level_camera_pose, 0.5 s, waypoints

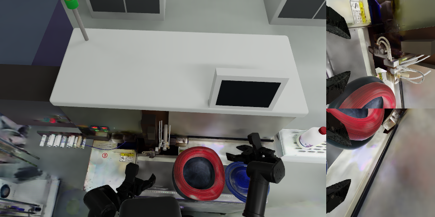R 363 1200 374, -45 78 44, 84 21 49, 77. L -93 1156 251, 31 74 59, 93 -13 -34, 76. Camera 1342, 0 88 47, 100 1 0
R591800344455578544584521549077 L477789313531574559593487466076

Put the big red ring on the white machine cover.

R590801345454577543584523549076 L480789314533574558593487465076
